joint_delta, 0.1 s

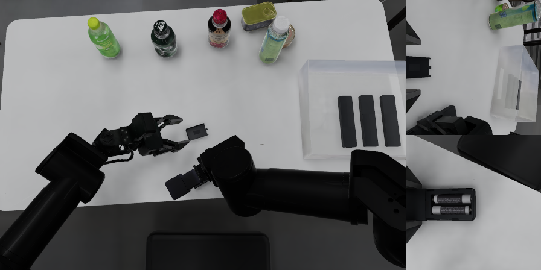R joints -67 -16 112 -87 -5 46 49, 376 -24 14, 0 -1 -100, 86 50 0, 38. L joints -26 32 -49 -71 20 2 -41, 471 73 65, 26 -81 -53, -95 -31 0, 56. Camera 304 1 853, 20 2 -98, 1 -100 -2

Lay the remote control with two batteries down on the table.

R501500500500501500500482 L493476495546490475498501
